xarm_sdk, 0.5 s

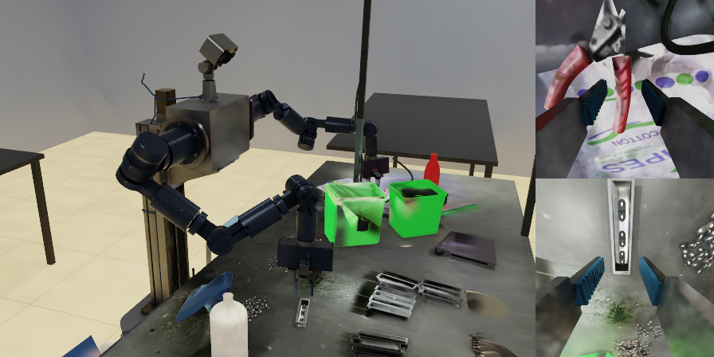R 516 -257 69, -1 0 -100, -97 -23 1, 40. L 519 709 32, 14 -11 -98, -66 -75 -1, 41. Base. Camera 935 -1522 911, -37 86 -34, 92 39 0
right.set_servo_cartesian([515.8, -257.1, 69.0, 179.5, 0.0, -76.6])
right.set_gripper_position(373)
left.set_servo_cartesian([519.4, 709.3, 31.6, -179.6, -10.4, -41.6])
left.set_gripper_position(377)
base.move(0.0, 0.0, 0.0)

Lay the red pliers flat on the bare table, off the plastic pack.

right.set_servo_cartesian([516.0, -257.2, 68.8, 179.4, 0.0, -76.5])
right.set_gripper_position(369)
left.set_servo_cartesian([518.4, 709.2, 26.9, -179.7, -10.3, -41.6])
left.set_gripper_position(0)
